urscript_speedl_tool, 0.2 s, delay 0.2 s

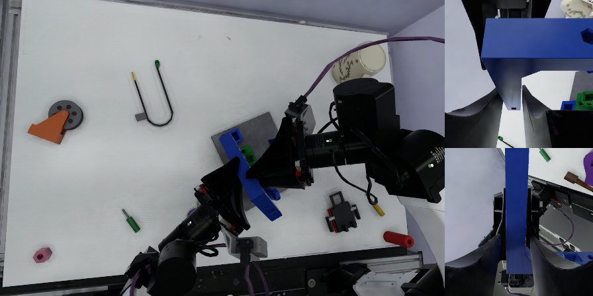R 167 433 6, -77 63 -9, 61 68 -41, 32. L 142 466 21, 70 -20 69, 61 68 -42, 20. Camera 700, 23 97 12, 97 -23 0

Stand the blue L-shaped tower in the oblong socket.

speedl(in_tool([0.001, -0.001, -0.079, 0.00, 0.00, 0.00]), a=5) # right
rq_move(153) # right
speedl(in_tool([-0.003, 0.000, 0.000, 0.00, 0.00, 0.00]), a=5) # left
rq_move(255) # left
